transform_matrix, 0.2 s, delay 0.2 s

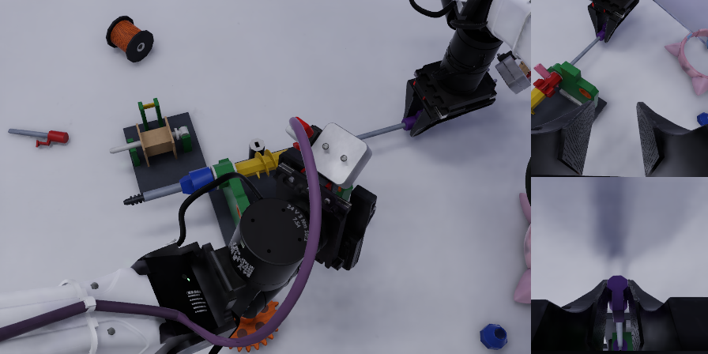R 451 -257 42, 0 -5 -100, -95 -32 2, 18. L 259 -111 177, 72 -66 -22, -64 -75 19, 43. Camera 3 12 706, 47 -5 -88, -1 -100 5
right matrix: 0.319 -0.948 0.000 0.451 -0.947 -0.318 -0.051 -0.257 0.049 0.016 -0.999 0.042; gripper: 0.018
left matrix: 0.289 -0.636 0.715 0.259 -0.004 -0.748 -0.664 -0.111 0.957 0.188 -0.219 0.177; gripper: 0.043

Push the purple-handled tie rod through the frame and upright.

right matrix: 0.319 -0.948 -0.001 0.451 -0.947 -0.318 -0.050 -0.257 0.047 0.017 -0.999 0.042; gripper: 0.000
left matrix: 0.192 -0.725 0.661 0.238 -0.459 -0.662 -0.593 -0.106 0.868 -0.190 -0.459 0.123; gripper: 0.044
